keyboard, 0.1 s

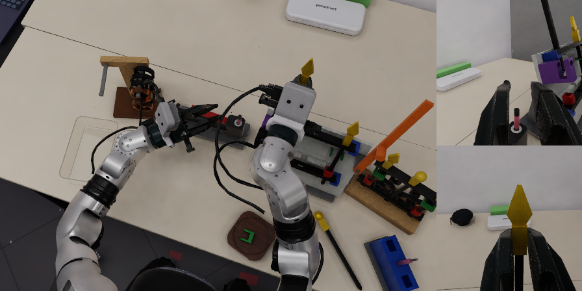R 148 629 358, 38 8 92, 92 -1 -38, 13. L -8 745 353, 93 -16 35, 36 4 -93, 19. Camera 922, 0 93 36, 100 0 0

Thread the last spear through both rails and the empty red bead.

R> f3 s1 x13
